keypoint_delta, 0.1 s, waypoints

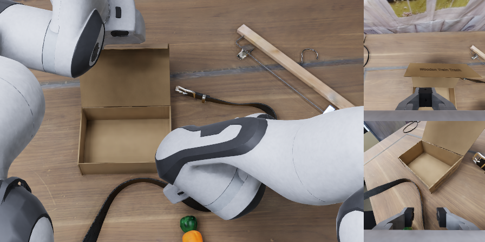R 16 1045 438, -45 88 14, 63 20 75, 35. L -170 895 645, -1 97 24, 100 0 4, 0. Camera 1149, 0 88 47, 100 0 0

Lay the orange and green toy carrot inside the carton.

R468486422548531494612520472 L497501497506500501497500501
